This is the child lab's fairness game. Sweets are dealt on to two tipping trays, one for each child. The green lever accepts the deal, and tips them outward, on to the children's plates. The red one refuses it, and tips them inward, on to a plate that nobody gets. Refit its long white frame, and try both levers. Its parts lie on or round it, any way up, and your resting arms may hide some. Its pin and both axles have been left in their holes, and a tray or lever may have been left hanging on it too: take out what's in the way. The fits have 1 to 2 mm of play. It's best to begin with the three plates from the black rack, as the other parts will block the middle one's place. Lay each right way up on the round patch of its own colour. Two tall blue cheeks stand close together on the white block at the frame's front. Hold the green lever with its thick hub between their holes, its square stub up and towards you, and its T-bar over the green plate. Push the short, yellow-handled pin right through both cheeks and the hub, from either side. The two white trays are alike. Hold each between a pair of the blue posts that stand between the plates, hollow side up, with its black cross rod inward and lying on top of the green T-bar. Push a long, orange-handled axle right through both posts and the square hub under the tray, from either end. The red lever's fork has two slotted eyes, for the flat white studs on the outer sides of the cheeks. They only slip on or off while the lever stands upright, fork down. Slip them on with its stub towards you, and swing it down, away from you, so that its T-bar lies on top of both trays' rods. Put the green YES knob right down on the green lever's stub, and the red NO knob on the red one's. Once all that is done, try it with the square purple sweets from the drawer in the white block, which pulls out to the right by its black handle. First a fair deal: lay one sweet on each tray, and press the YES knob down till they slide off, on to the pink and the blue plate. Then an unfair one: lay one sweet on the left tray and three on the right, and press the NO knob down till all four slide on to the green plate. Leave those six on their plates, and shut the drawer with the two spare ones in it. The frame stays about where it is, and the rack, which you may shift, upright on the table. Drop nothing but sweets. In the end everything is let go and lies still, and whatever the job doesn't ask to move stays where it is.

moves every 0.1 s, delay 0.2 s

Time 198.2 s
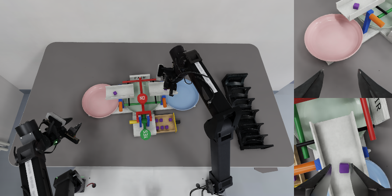C565 R521690349469595505511498599026 L425684310537565567587501451044

R478493438507469491487
R478493438507469491500
R477493438507468491500
R477493438507468491500
R480494441507471491500
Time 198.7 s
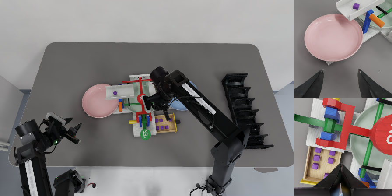C565 R509686318480598500461492592000 L425684310537565567587501451044

R483494444506473492500
R490504462504481494500
R496513478503488495500
R501517494503495497500
R500514499502498499500
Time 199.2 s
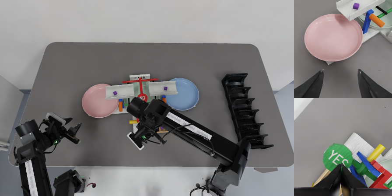C565 R500687295490600500430493571000 L425684310537565567587501451044

R501510500
R501508498
R501507496
R501508496
R501506498
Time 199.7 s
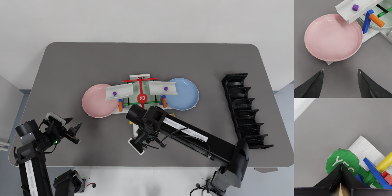C565 R500692294491600501428493569000 L425684310537565567587501451044

R501504499
R501503500
R501503500
R501503500
R501503500
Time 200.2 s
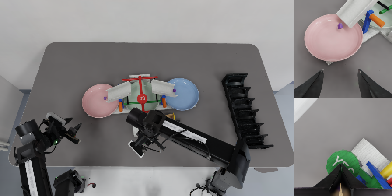C565 R500695292491600501428493569000 L425684310537565567587501451044

hold
hold
hold
hold
hold
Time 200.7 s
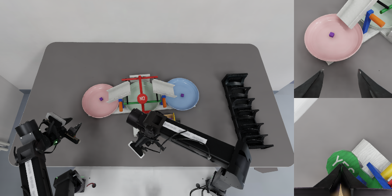C565 R500696292490600502428492569000 L425684310537565567587501451044

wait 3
R501496502
R501491505
R500487507
R500484508
R500482506
R500480504
R509481506497504503500
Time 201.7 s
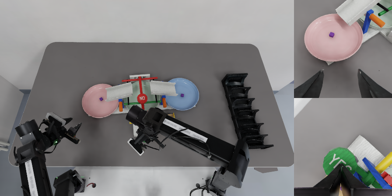C565 R500691295490600503429491570000 L425684310537565567587501451044

R518482509494510505500
R534496517489520511524
R545512520485528516524
R546528524486530518517
R539535525489528520500
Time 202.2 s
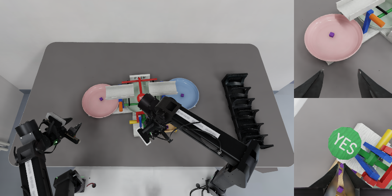C565 R513690301481598494448495586022 L425684310537565567587501451044

R531538523492524520500
R528537522495522519500
R518526518498516515500
R511517515500511512500
R502505509501505508500
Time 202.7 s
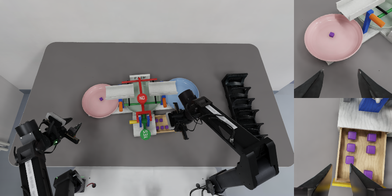C565 R532710310456590494488501599023 L425684310537565567587501451044

R499499504500502504500
R496495501500500503500
R496495501
R497495501
R497495501
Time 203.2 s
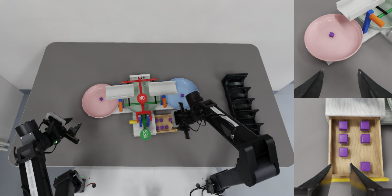C565 R533712311452587497492500600023 L425684310537565567587501451044

R498496501
R498497502
R499497502
hold
hold
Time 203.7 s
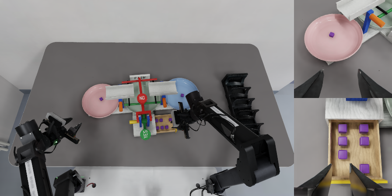C565 R532711312450586497492499600023 L425684310537565567587501451044

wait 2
R495509499
R490519499500501501500
R489522498
R490519499
R491515499
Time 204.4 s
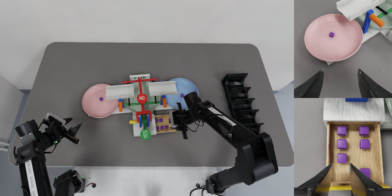C565 R530716312449586497493500600023 L425684310537565567587501451044

R492516498
R496511498499501499477
R499506499500501499477
R501504498500500499487
R501504498500500499487
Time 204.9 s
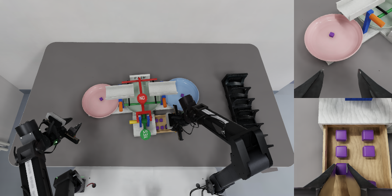C565 R527720312448586497494499600015 L425684310537565567587501451044

R502504498500500499487
R507494498
R513485499
R516479500
R514478501
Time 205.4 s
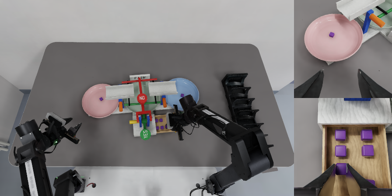C565 R528718312449586498494499600015 L425684310537565567587501451044

R508486500
R503493500
R500497500
R499497501
R499498501
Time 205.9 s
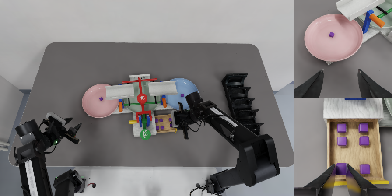C565 R532713312449586498494499600015 L425684310537565567587501451044

R499498501
R500498501
hold
hold
hold
hold
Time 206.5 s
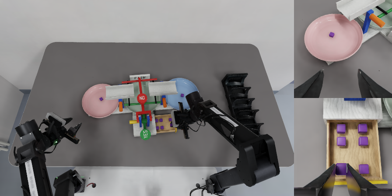C565 R532712312449586498494499600015 L425684310537565567587501451044

R493488504500502499490
R486476509499504498490
R477460514499508496490
R473451517498511494490
R470446518497513494490
R470446518497514494490
R470447518497515494490
